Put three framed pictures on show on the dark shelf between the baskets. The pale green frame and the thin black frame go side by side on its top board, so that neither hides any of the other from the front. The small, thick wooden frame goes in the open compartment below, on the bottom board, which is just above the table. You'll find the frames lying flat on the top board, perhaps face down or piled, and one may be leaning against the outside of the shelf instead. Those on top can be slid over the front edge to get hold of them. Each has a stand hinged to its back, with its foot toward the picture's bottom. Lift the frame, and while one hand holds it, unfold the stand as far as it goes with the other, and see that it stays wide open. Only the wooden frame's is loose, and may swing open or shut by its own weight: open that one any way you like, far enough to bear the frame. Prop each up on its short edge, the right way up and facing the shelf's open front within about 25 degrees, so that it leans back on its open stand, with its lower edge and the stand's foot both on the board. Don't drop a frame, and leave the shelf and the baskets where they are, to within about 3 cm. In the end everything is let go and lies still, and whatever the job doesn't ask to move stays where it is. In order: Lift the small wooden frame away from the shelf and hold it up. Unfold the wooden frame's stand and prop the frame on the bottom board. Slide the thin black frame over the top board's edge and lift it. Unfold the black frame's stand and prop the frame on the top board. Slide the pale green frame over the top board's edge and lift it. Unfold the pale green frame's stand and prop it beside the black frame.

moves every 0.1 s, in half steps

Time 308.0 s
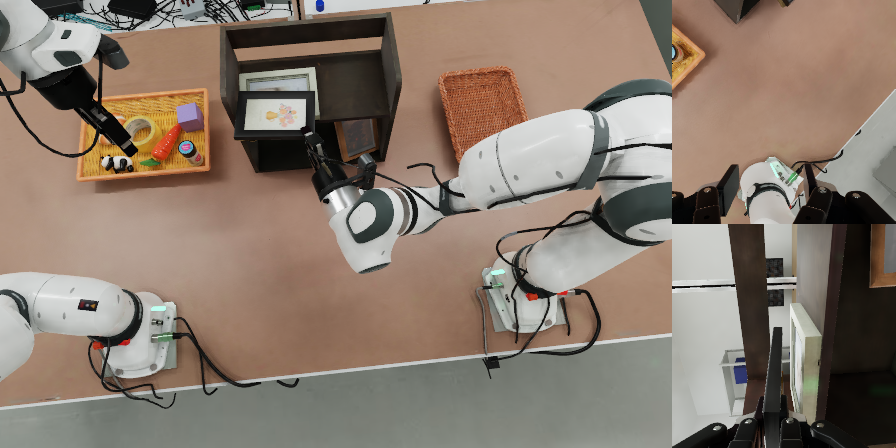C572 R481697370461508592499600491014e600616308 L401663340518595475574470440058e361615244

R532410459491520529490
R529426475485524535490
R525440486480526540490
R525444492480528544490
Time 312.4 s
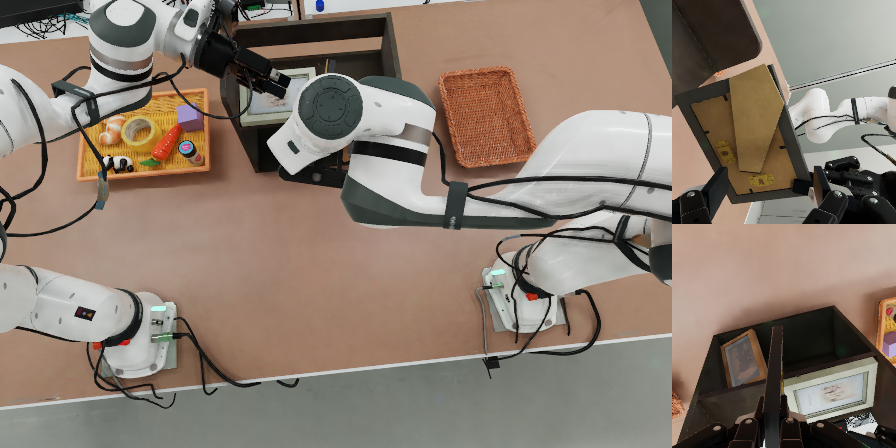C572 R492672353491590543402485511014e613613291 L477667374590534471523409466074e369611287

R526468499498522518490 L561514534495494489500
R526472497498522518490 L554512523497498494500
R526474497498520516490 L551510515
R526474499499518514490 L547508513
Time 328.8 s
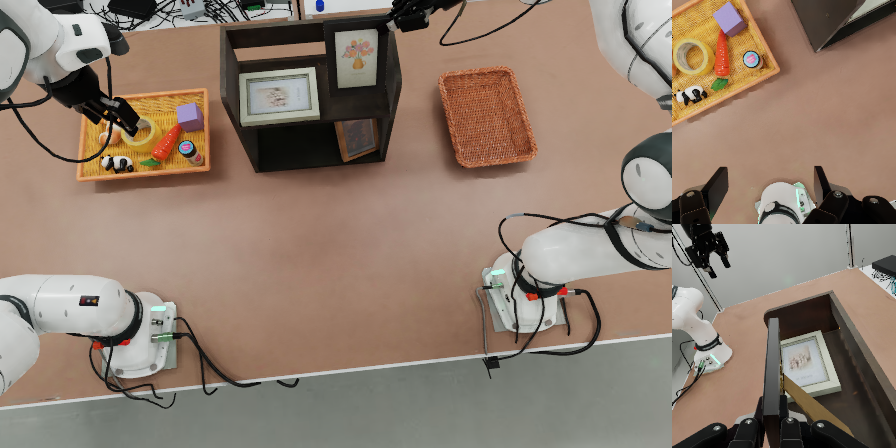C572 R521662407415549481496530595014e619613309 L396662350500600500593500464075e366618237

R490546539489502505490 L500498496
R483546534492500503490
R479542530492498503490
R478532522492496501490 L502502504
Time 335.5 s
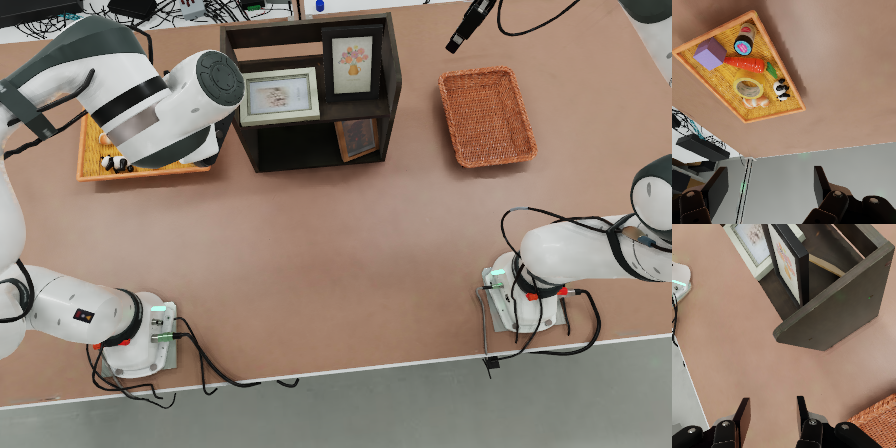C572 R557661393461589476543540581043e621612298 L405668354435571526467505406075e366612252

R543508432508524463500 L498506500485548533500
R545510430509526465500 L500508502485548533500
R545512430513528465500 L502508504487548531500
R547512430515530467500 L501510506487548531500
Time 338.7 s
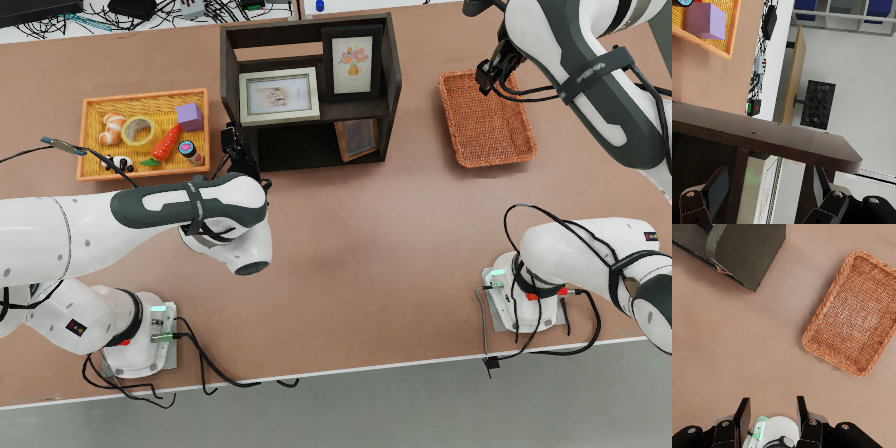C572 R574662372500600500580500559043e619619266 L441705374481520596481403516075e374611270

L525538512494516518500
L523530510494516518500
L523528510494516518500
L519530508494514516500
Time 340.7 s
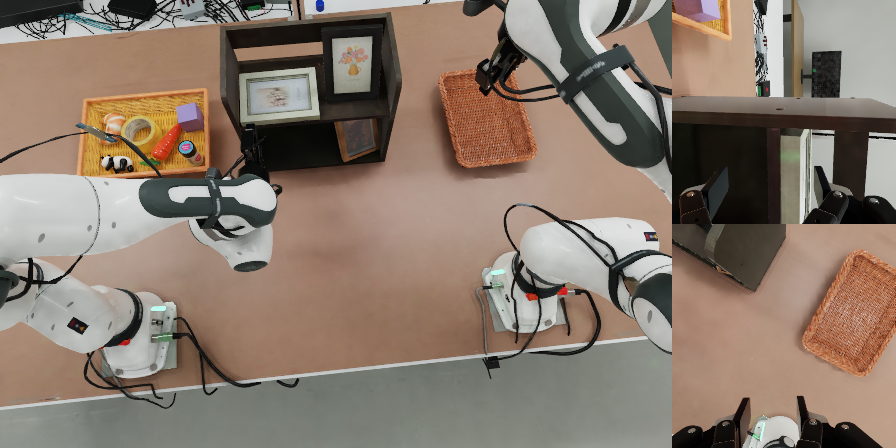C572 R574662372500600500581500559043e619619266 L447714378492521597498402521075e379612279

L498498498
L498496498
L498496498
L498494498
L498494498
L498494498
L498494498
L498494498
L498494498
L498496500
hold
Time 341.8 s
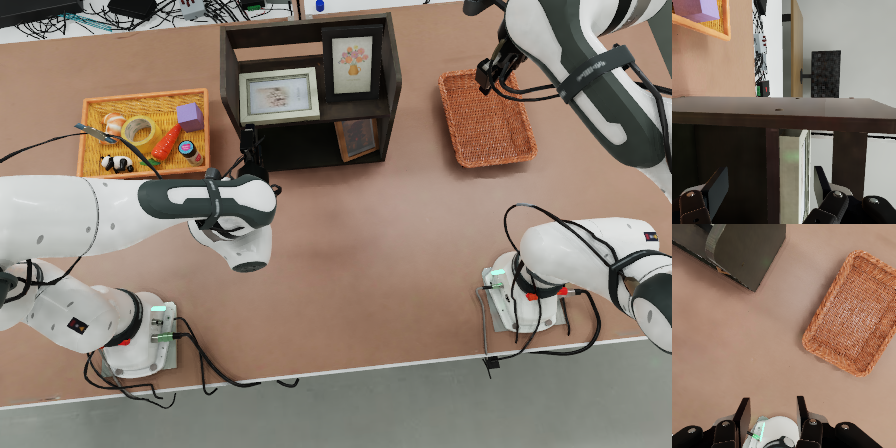C572 R574662372500600500581500559043e619619266 L447714378492521598498402520075e378612278

hold
hold
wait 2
L497504526
L495506554
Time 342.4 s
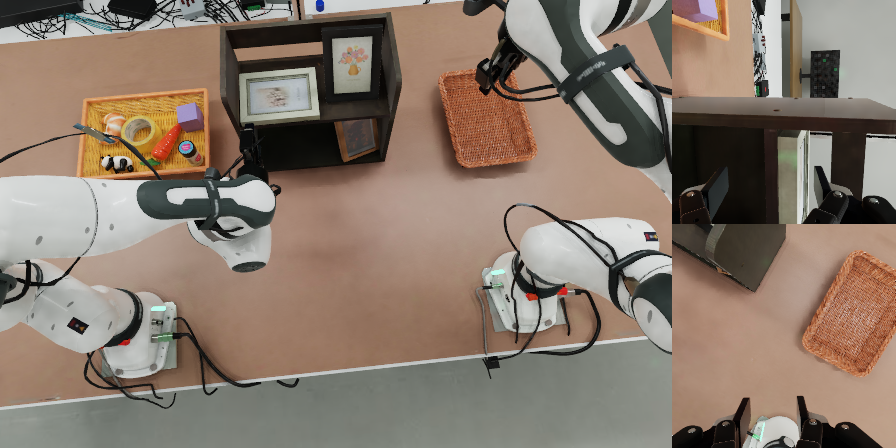C572 R574662372500600500581500559043e619619266 L447713379492520598499402520075e378612278

L492508578
L493514596
L496520602
L502528605494496497500
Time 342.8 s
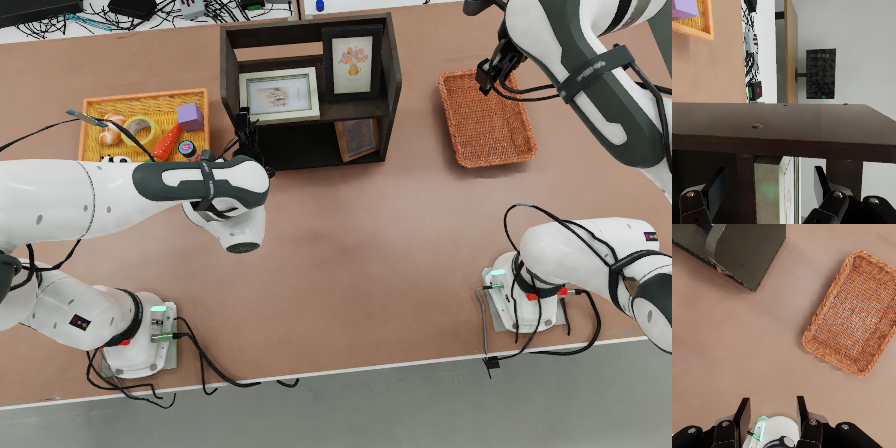C572 R574662372500600500581500559043e619619266 L444711390493519598499402519075e378612282

L509530577494496497500
L513530552494498497500
L517540530
L516550518
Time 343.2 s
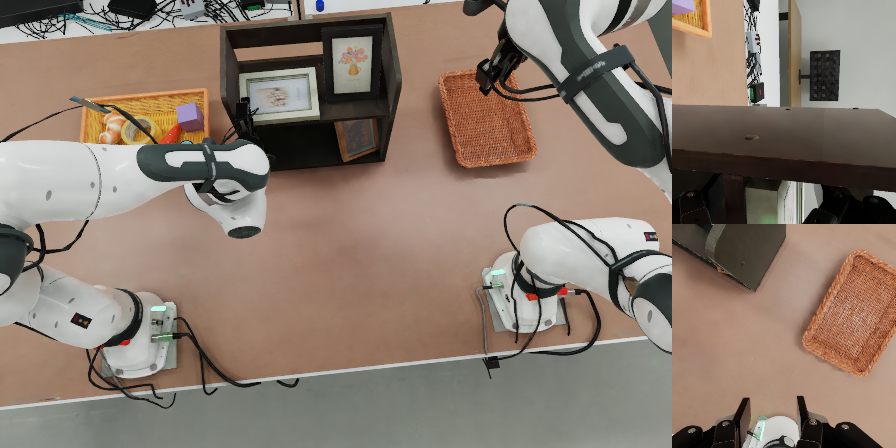C572 R574662372500600500581500559043e619619266 L444714396492520598499402520075e379613287

L515558513
L511564515
L509552515
L511540515
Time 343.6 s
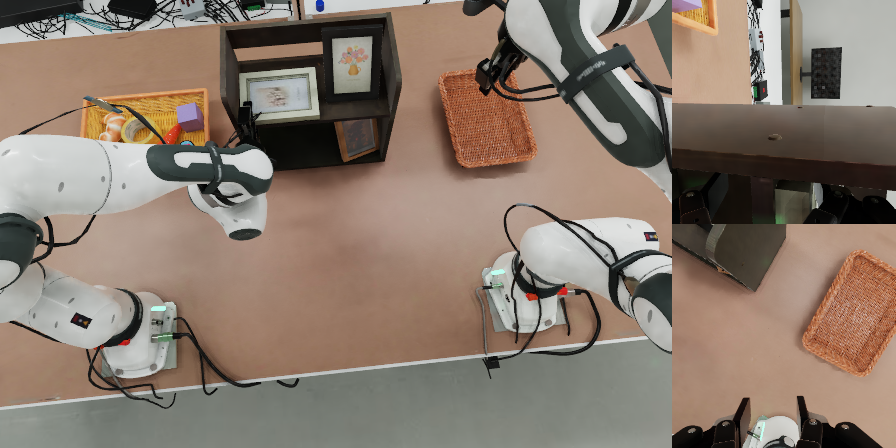C572 R574662372500600500581500559043e619619266 L444718396493520598499402520075e381614290

L510536497
L510536481
L509536467
L509536453
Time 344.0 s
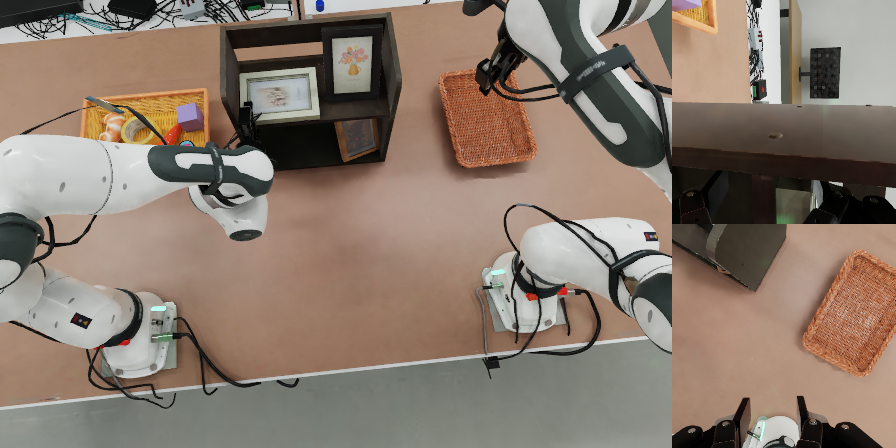C572 R574662372500600500580500559043e619619266 L444718396493519598499402519075e381614290

L506536456
L503536452496496500500
L499534450494494499500
L497534447494494499500
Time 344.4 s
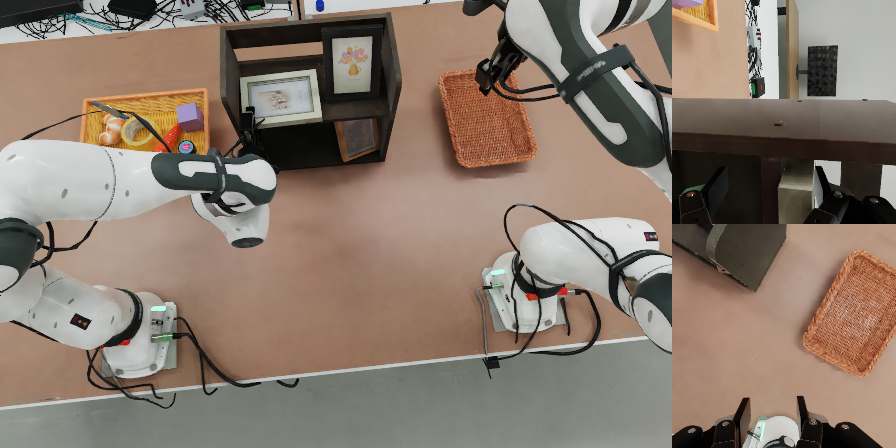C572 R574662372500600500580500559043e619619266 L446718392494518598499402518075e381614290

L495534453494494499500
L492532457494494499500
L492528461494494499500
L492528461494494497500
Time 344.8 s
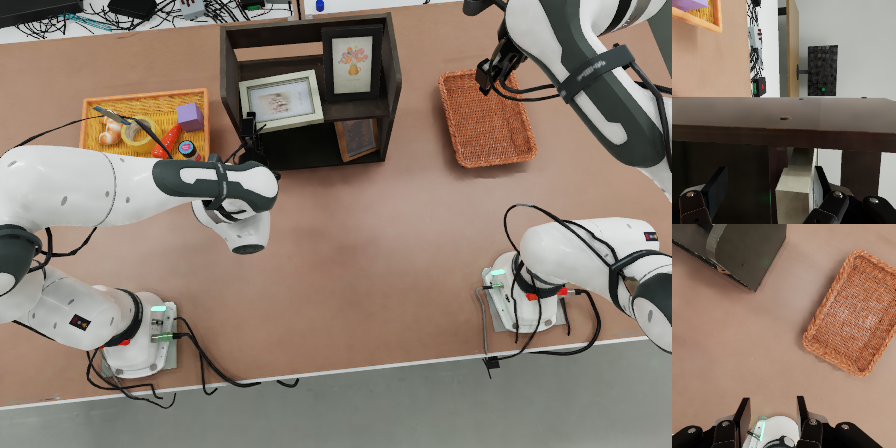C572 R574662372500600500580500559043e619619266 L446718389494518598499402518075e381614288

L492526459494494499500
L492526459494494499500
L492524463494494499500
L491524469494494499500
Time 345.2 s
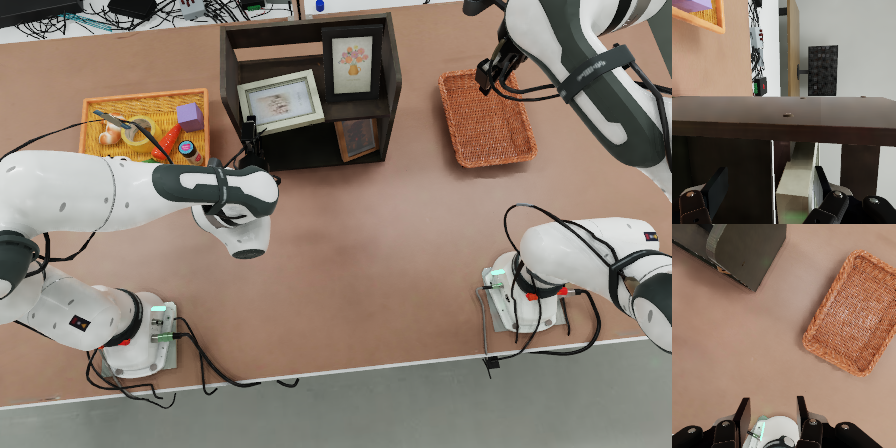C572 R574662372500600500580500559043e619619266 L447718386494518598499402518075e381613287

L490524475494494499500
L490524479494494497500
L490524479494494497500
L490524481494494499500
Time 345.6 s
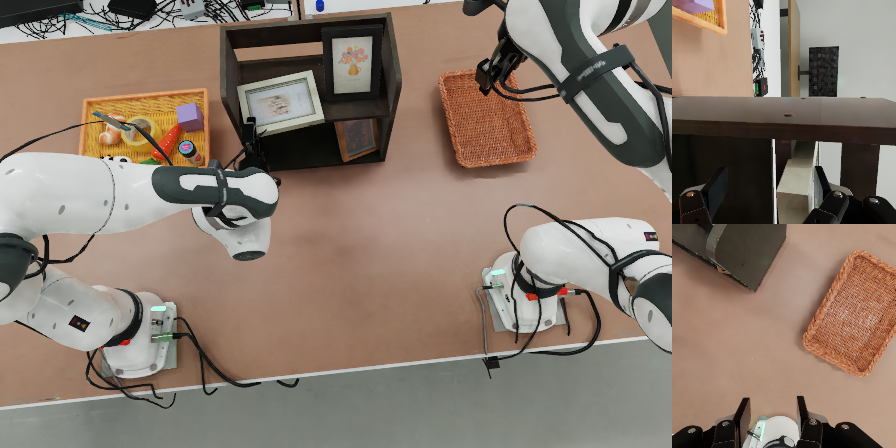C572 R574662372500600500580500559043e619619266 L446718385493519598499402519075e381613286

L490524483494494499500
L491524485496496500500
L491524489
L491524489
L491524489
L497506494
L500490496
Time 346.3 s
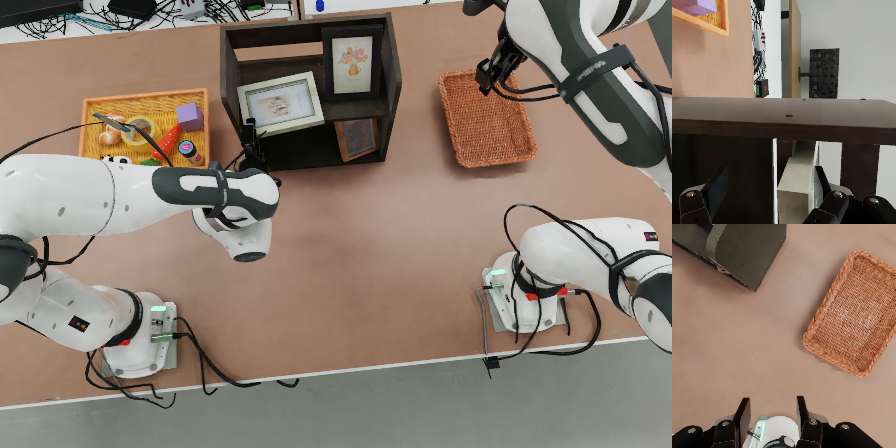C572 R574662372500600500580500559043e619619266 L446718385493519598498402519075e381613286

L506486484506502501500
L510482479514506501500
L513480473520510502500
L514478477522510500500
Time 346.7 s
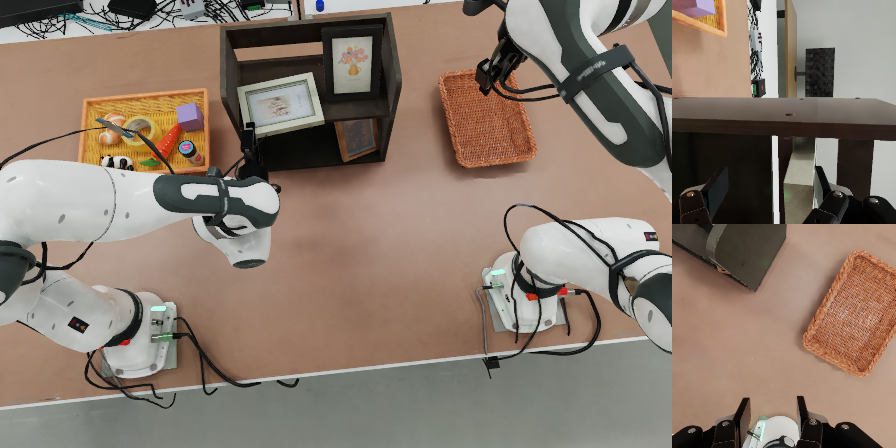C572 R574662372500600500580500559043e619619266 L446718381494516599499401516075e382613285

L517464492532516499500
L518452506540522500500
L517460512532518499500
L515478510520512498500
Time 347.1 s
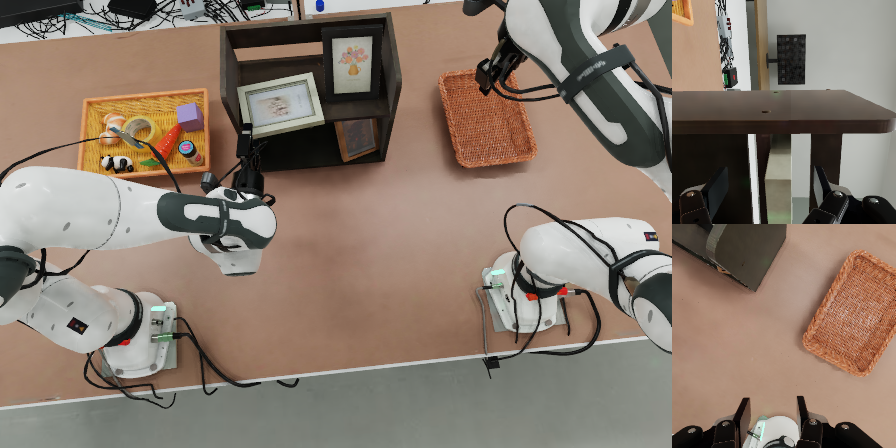C572 R574662372500600500580500559043e619619266 L446713380501501600501400501075e382613284

L519490510512506497471
L521490510508506499471
L523494510506506499471
L523494510506504499487
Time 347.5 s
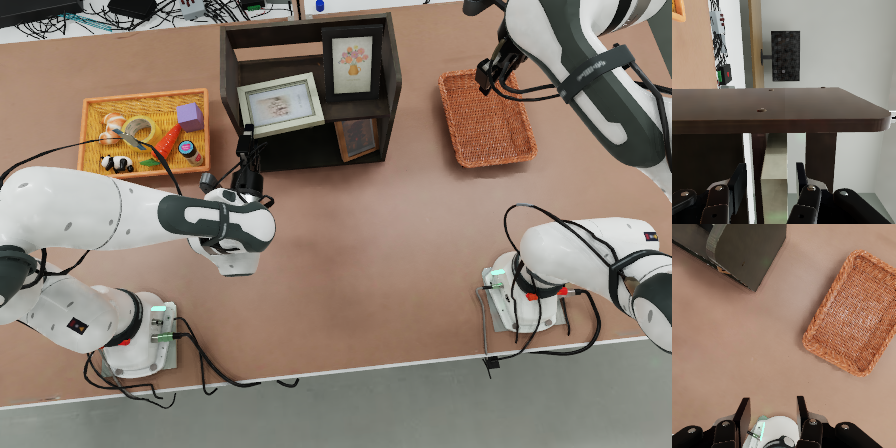C572 R574662372500600500580500559043e619619266 L447712380503498600500400498046e382613285

L517498510
L513500509
L511502507
L505502507
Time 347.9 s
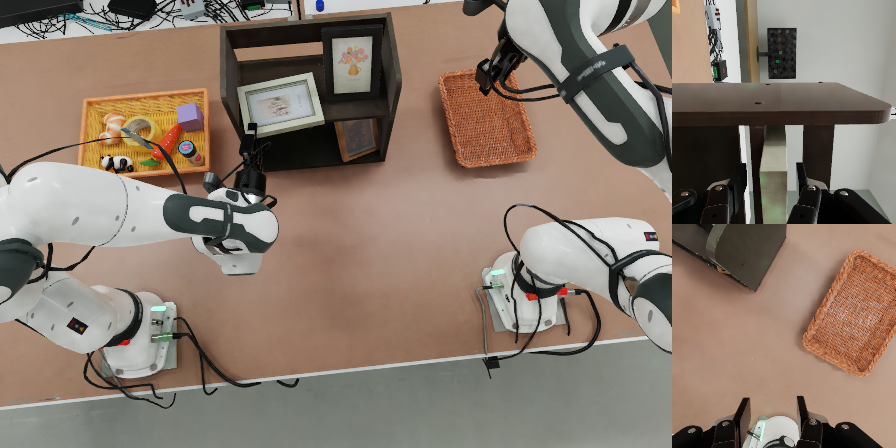C572 R574662372500600500580500559043e619619266 L449712381503497600500400497046e383614287

L502498504
L498498502
L496496500
L498496498
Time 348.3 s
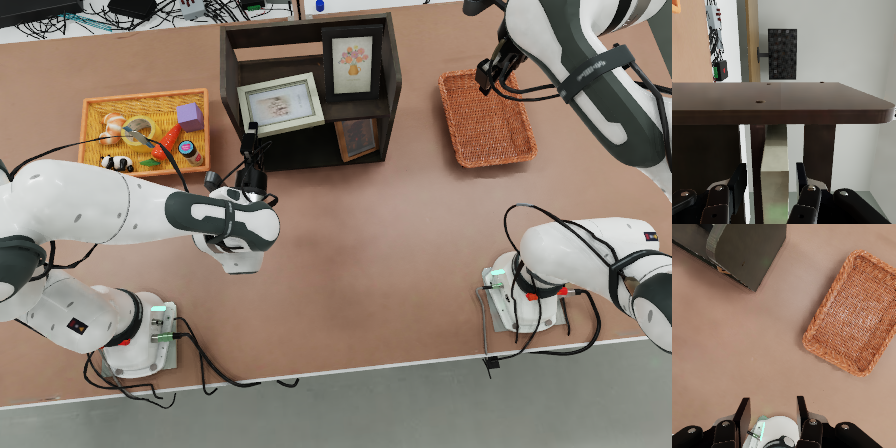C572 R574662372500600500580500559043e619619266 L449712381503497600500400497046e384614288

L498496498
L498496498500502500460
L498498498500502500460
L496498500500500500460
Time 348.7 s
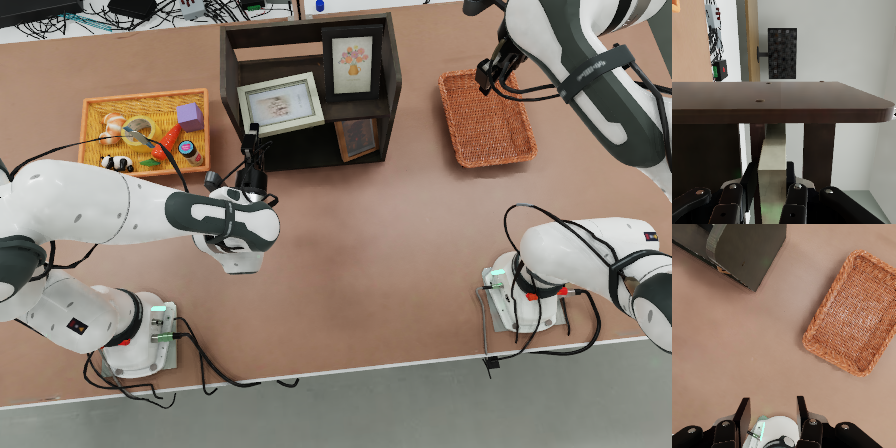C572 R574662372500600500580500559043e619619266 L449712381503497600500400497025e384614288

L496498498500500500471
L496502498498500500480
L496502498498500500480
L496502498498500500480
L496502498
L496500498
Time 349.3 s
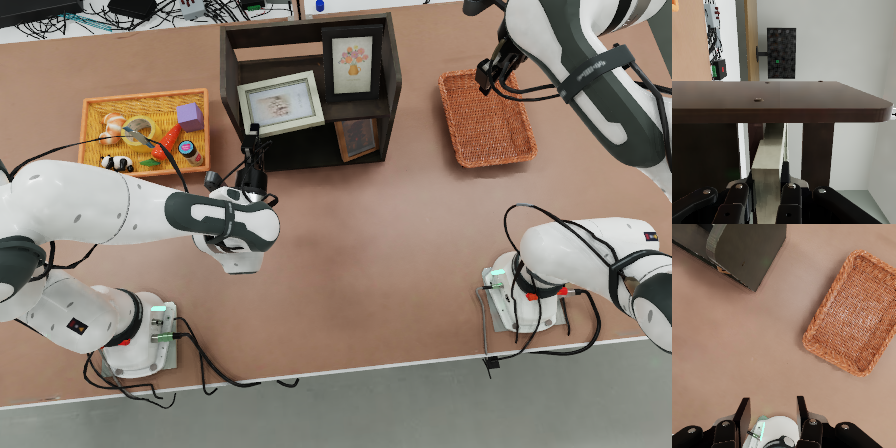C572 R574662372500600500580500559043e619619266 L449711381503496600499400496021e384614288

L496500498
L496500498
L496500498
L496500500
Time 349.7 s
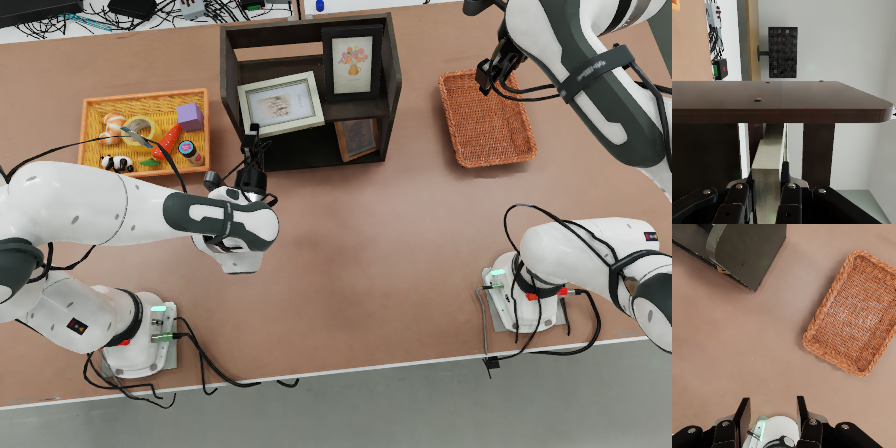C572 R574662372500600500580500559043e619619266 L449711381504497600499400497021e383614287

L496500500
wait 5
L503484488
L508468475
L513450453
L517430431
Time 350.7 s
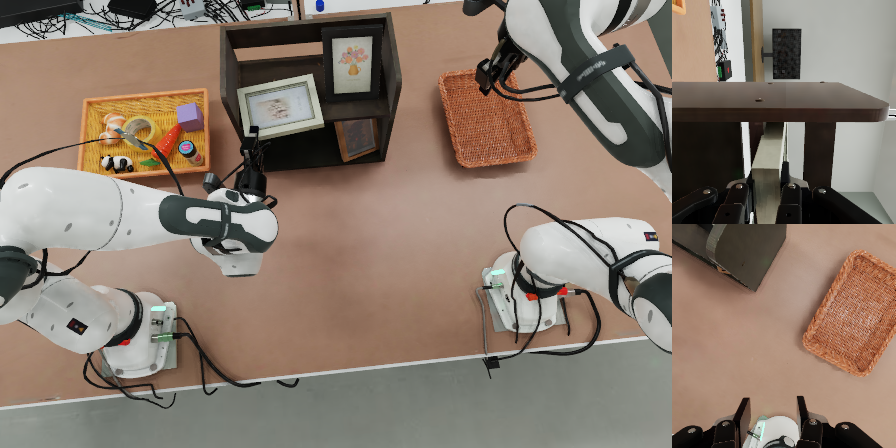C572 R574662372500600500580500559043e619619266 L449711378503500600499400500021e382613283

L517420425
L522410422506500499490
L524408424506498497490
L525414432505496494490
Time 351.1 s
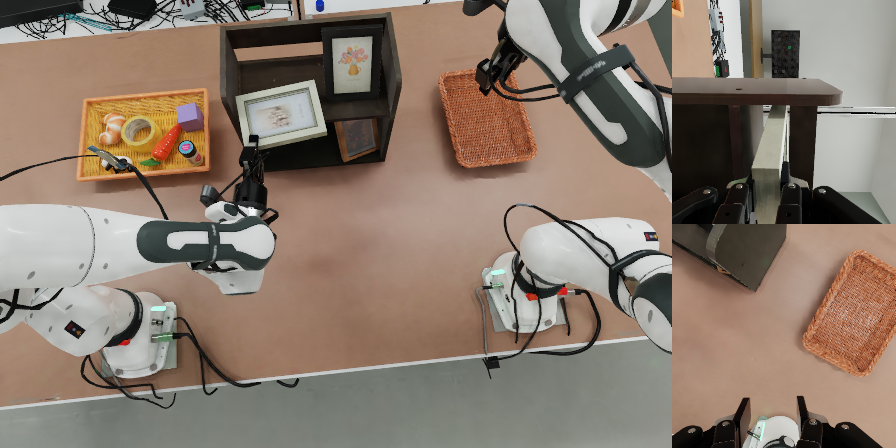C572 R574662372500600500580500559043e619619266 L451702367502500600498400500021e376611271

L538414441499490486490
L551416453494484477490
L549432471496486482490
L562434480492482477490
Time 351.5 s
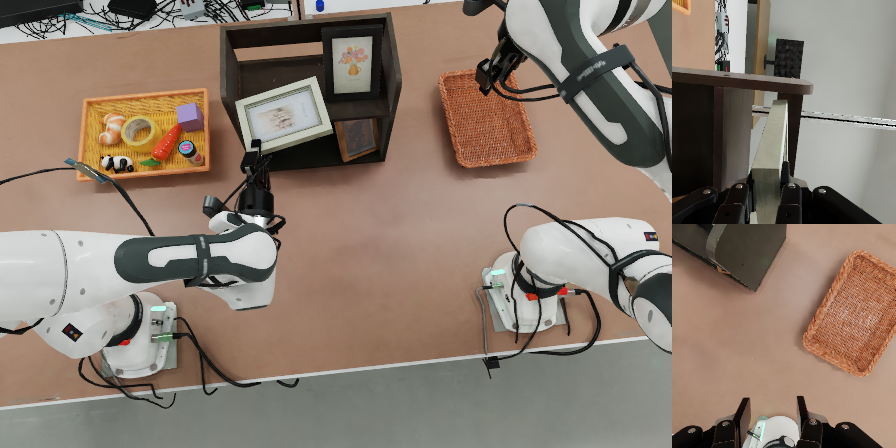C572 R574662372500600500580500559043e619619266 L456693359497502600488401502021e373611265

L566436484489476473490
L574432483485470466490
L584432480483468464490
L586440482479466464490
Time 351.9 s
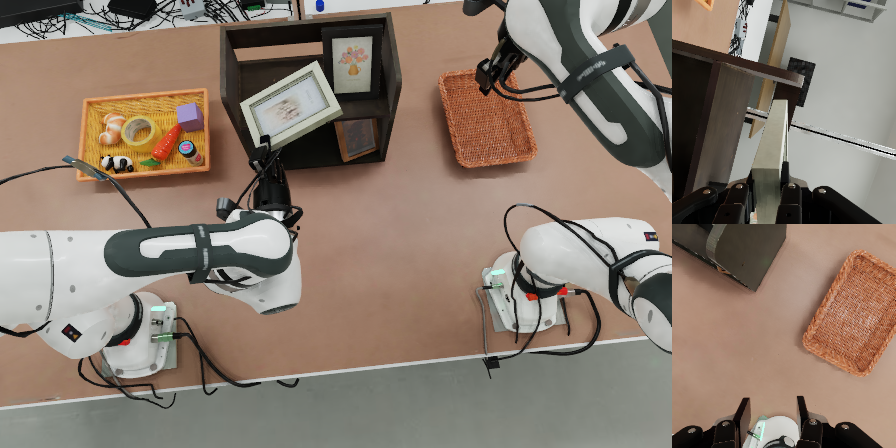C572 R574662372500600500581500559043e619619266 L463682356486510599470405506021e374611266

L584448484477466464490
L582456488475466463490
L579458490476466461490
R474500516491494511524 L575460489476464461490
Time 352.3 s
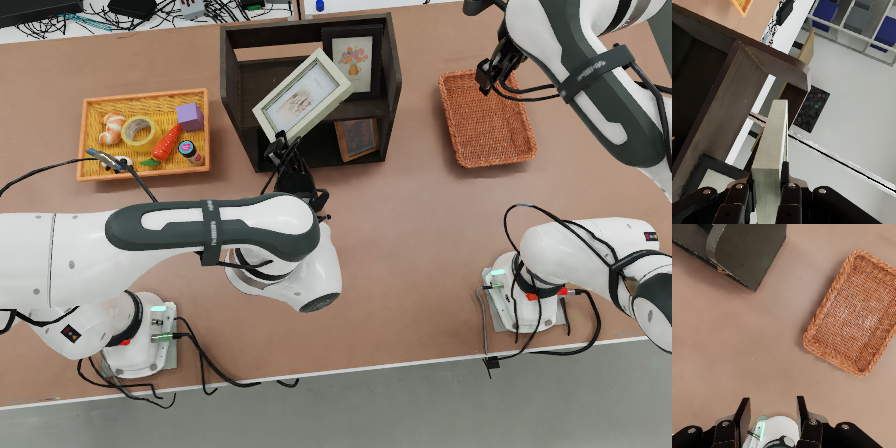C572 R574662372500600500581500559044e619619267 L473674353476524594451413510021e380612272

R449498529484486523524 L571462489476464459490
R421496543477480534523 L567466489474464457490
R406492553472474541510 L563468488474464457490
R400490559469472545500 L557470492472464457490
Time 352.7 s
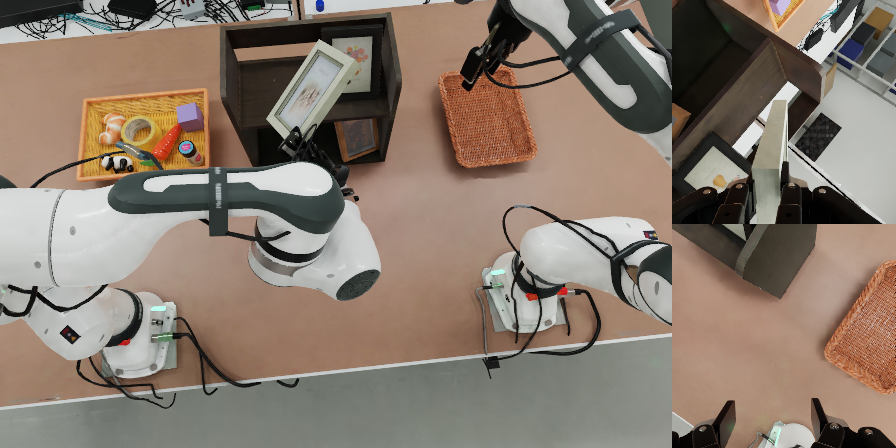C572 R566662376487599490575516564067e620616276 L481667350470539587433427510021e386613278

R398488558471474547500 L553472493472464459490
R396486552473474548500 L547476495472466459490
R397482546475476550500 L543478496472466459490
R398480538477478550500 L536482498472466459490
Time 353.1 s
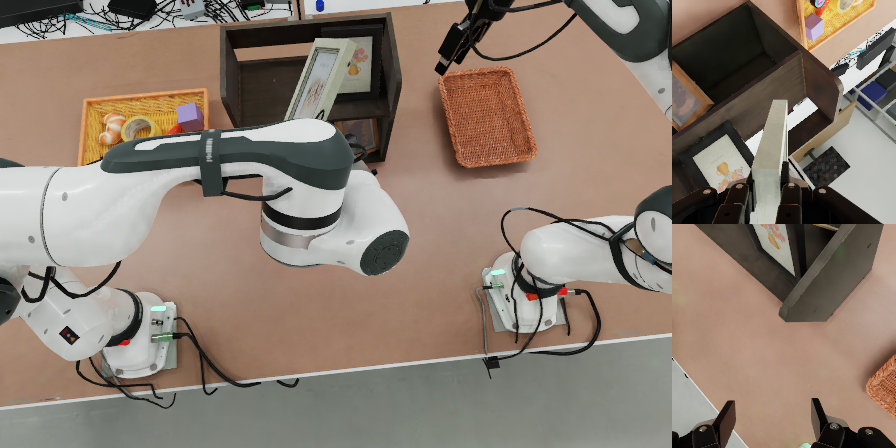C572 R552663383468591474562541567067e620612293 L487661348470555578417444507021e390615282

R400476532479482552500 L532482499470466459490
R401476526481484554500 L526486503470466459490
R401474523483488555500 L522486506470466459490
R402476519485492555500 L513490513468466461490
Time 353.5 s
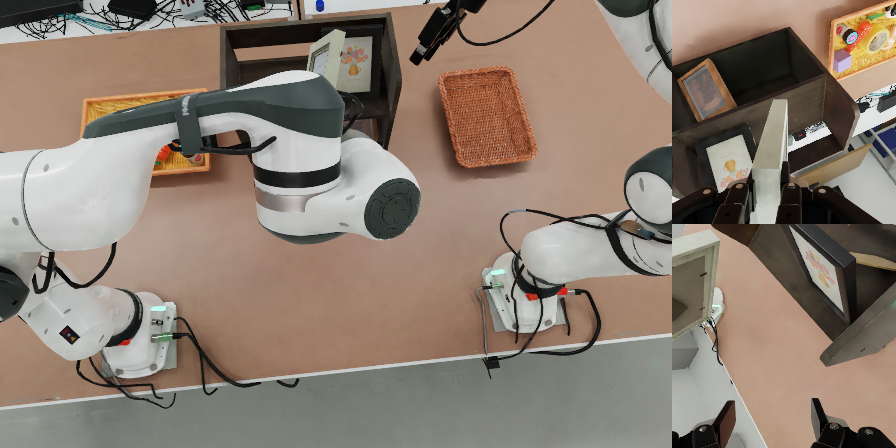C572 R538662386450577461546562564067e619612304 L491657346474570566407464501021e391616284

R400476516486496557500 L508492517468468461490
R399476510490502557500 L506494523468470459490
R399480504490506557500 L502494524470472457490
R402484494493512556500 L493490525472472457490
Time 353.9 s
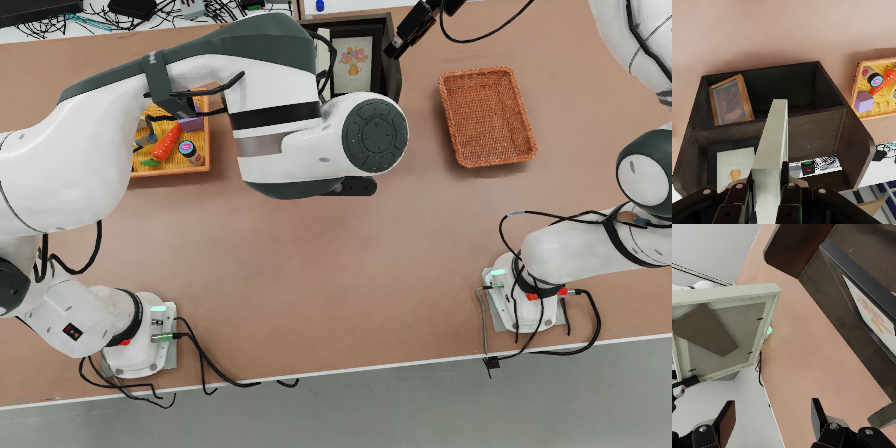C572 R522659386432558454527577557067e618613310 L493656346483584551401484494021e389615285

R405486489493516556500 L484486523474472459490
R407488483495520554500 L476484522474472459490
R410490479495524554500 L472488521476472459490
R416492476498526546500 L468494521477474464490
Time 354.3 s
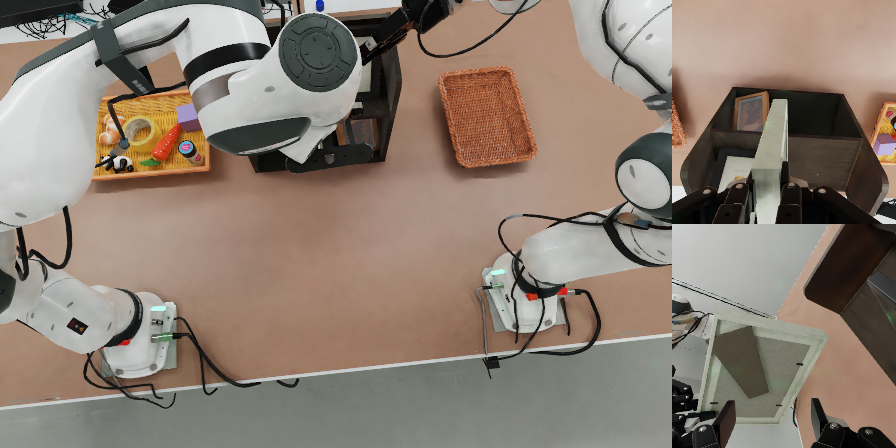C572 R507658384417534455509586549067e617613310 L492653348498593537401505483021e383613282

R430494475500526536500 L466498521481476468490
R446492477503524528500 L468502519482480474490
R472488483506520519500 L474504516488486483490
R481490488507518513500 L479504514489490487490
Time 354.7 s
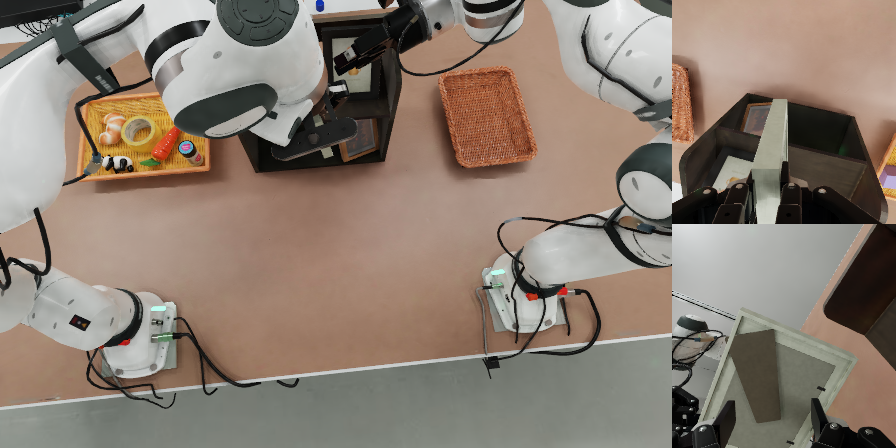C572 R497658380411522460501589546067e616613308 L489653349508595530405517474021e378611277

R484492494507516509500 L483504512489492489490
R482492496509514507500 L485504513489494489490
R482494496509512507500 L485504515491494489490
R484494496507512507500 L485502515493496491490
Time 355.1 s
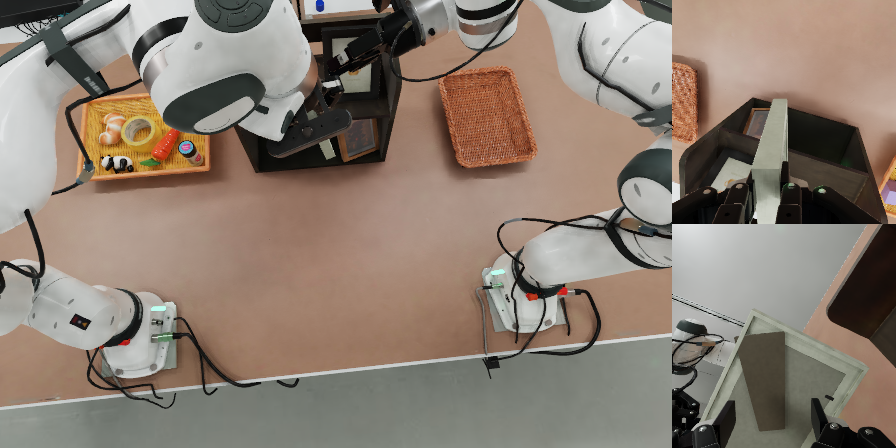C572 R494658378410521461501589546067e616613307 L489653349513595527407521470021e376611274

R486496499507512507500 L485502513493496491490
R488498501507512507500 L485502513493498493490
R488498503507512507500 L485500513493498493490
R492496503507510507500 L485502513492500495490
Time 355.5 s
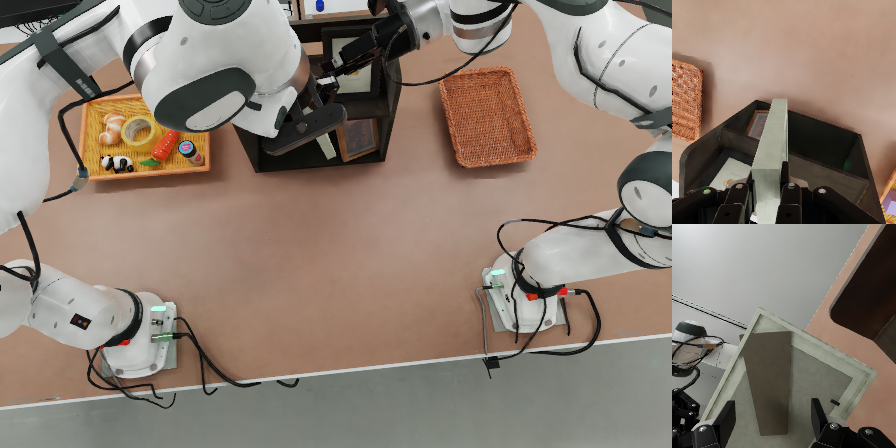C572 R491659377410521462501589546067e616613307 L488653350517595525409525467021e375611272

R495496506508510505500 L489502513494500497490
R499496510508510505500 L491502511
R501494512508512505500 L493502509
R501494512508510505500 L493502509
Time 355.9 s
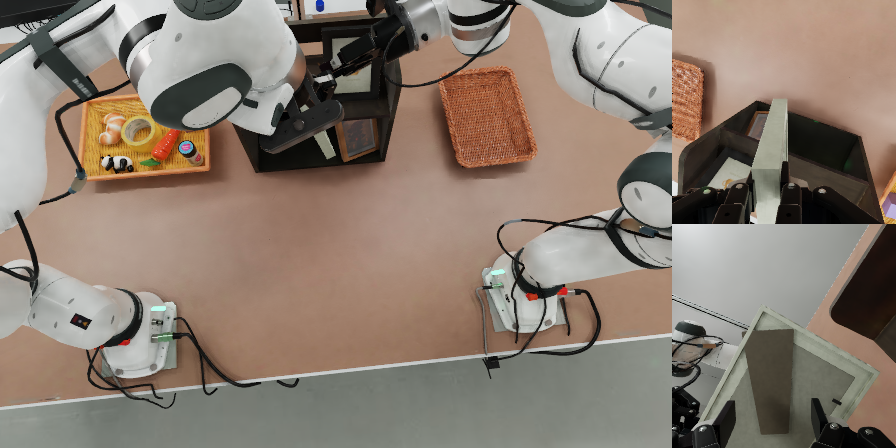C572 R491659377410521462501589546067e615613307 L487653350517595524409525466021e374611272

R501494510508510505500 L493502509
R503496506506508505500 L495502508
R506496501504506502500
R508496499
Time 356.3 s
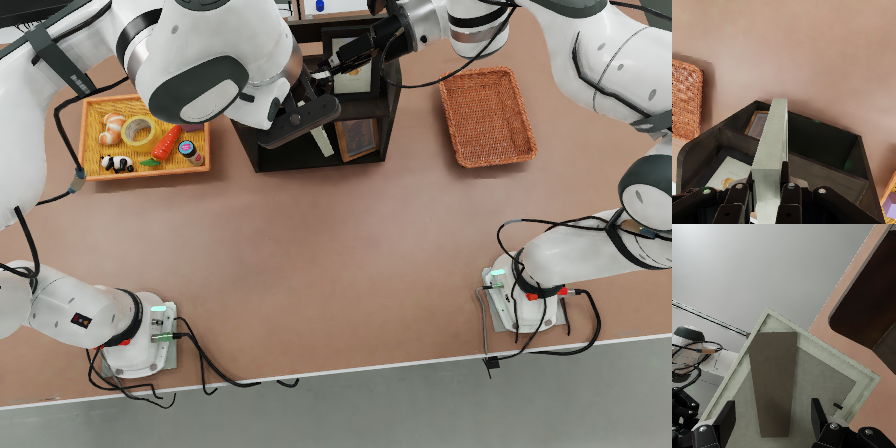C572 R490659378408520465501588548067e616613306 L486653352518596524409525467021e374611272

R508496499
R506496501
hold
hold
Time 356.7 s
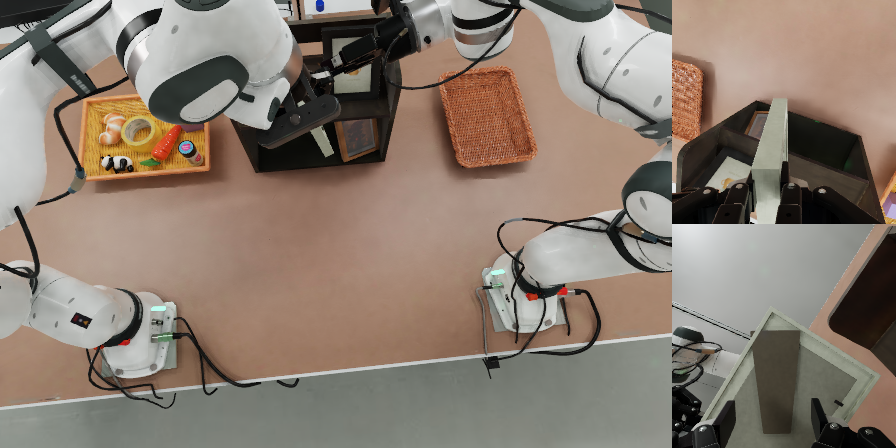C572 R491658377408520467501587549067e616612304 L486653352518596523409525467021e374611272

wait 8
R482502496
R467506493
R455508490
R451510491500498498500
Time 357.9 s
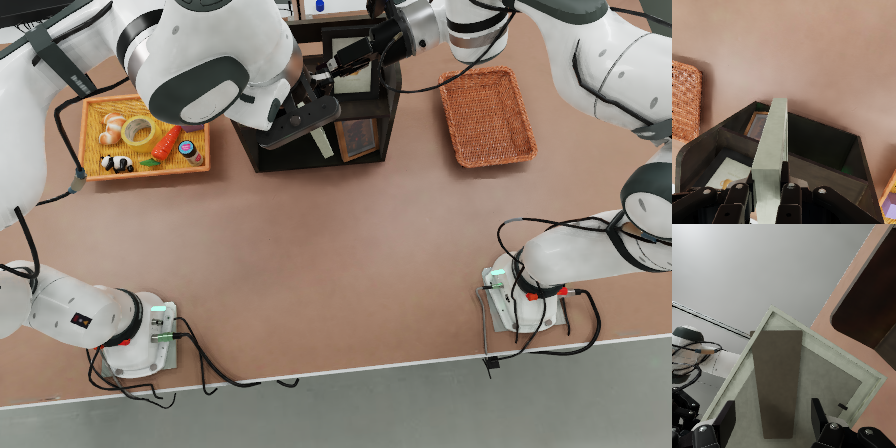C572 R488659375408520466501587549067e616613304 L486653351517596523409524467021e374611272

R454506496
R466500503
R475498508
R483498508
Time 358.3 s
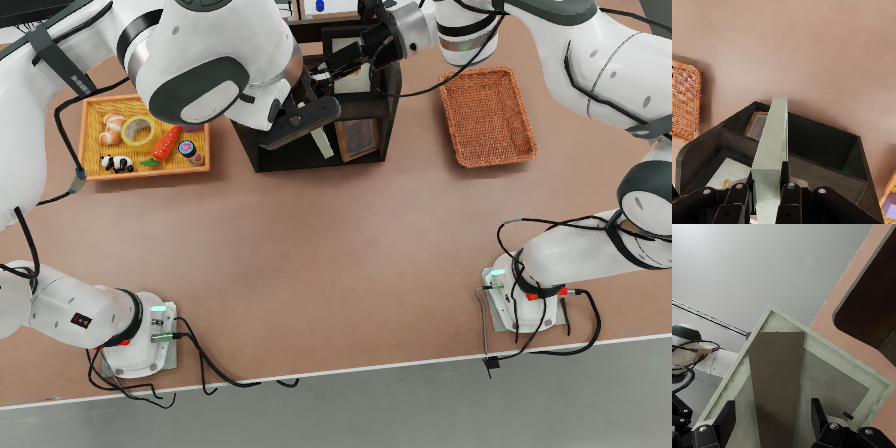C572 R485660374409521465501587549067e614613305 L486653351517596523409524467021e374611272

R485498509
R480500504
R476500502
R472502499
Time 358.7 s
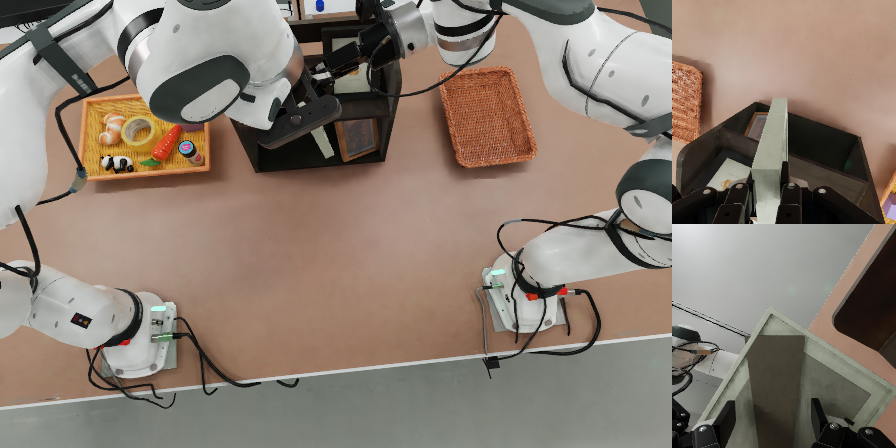C572 R484660374408521466501587549067e614613306 L487653351517596523409524467021e374611272

R472502497
R472502497
R472502497
R478502500
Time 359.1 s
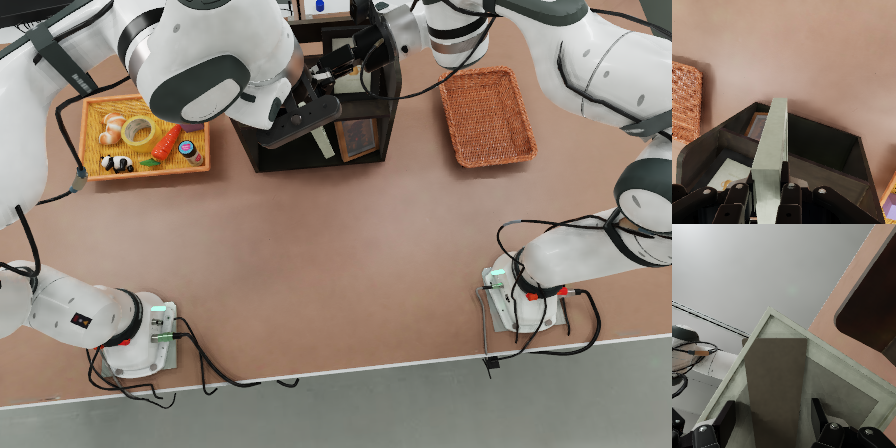C572 R481660373409521465501587549067e613613307 L487653351517596523409524467021e374611273

R484500502
R488498503
R488498503
R490498503
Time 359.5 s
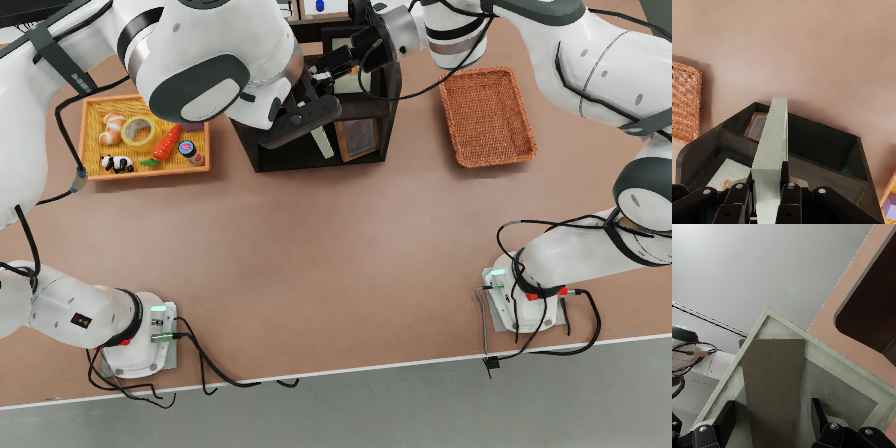C572 R480661374409521466502587549067e613613307 L486653351517596523409524467021e374611273

R490498503
R492496501500500500460
R494496501500500500460
R494496499500500500460 L504500498
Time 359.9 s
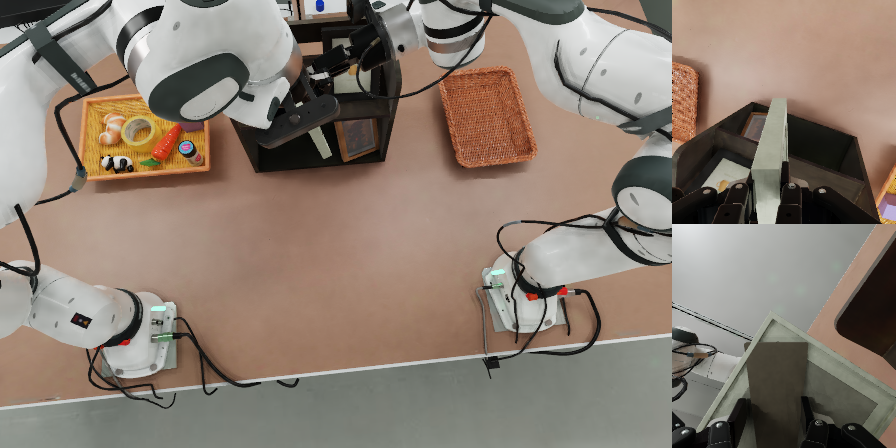C572 R479660374408521466502587549047e613613308 L486653351516596522409523466021e374611273

R496502498500498500460 L508496501
R497502494498498500460 L508496501
R499502492498498500460 L508496501
R499502492498498500460 L508496501
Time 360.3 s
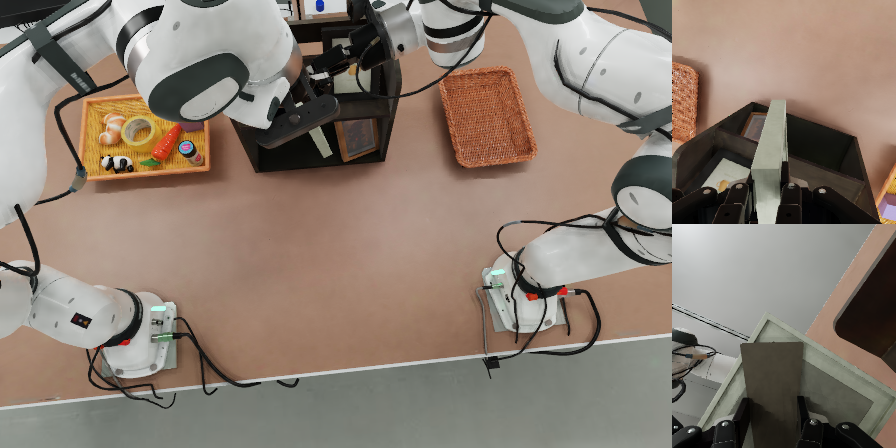C572 R479660375408521466502587549044e613613308 L485653351516596522409523466021e374611273

R499502492 L508496501
R499502492 L508496501
R499502492 L508496501
R499502492 L508496501
R499502492 L508496501
R499502492 L508496501
R499502492 L508496501
R499502492 L508496501
R499502492 L508496501
R499502494 L508496501
R499502494 L508496501
R499502494 L508496501
R512500497499508506490 L508496501503494492490
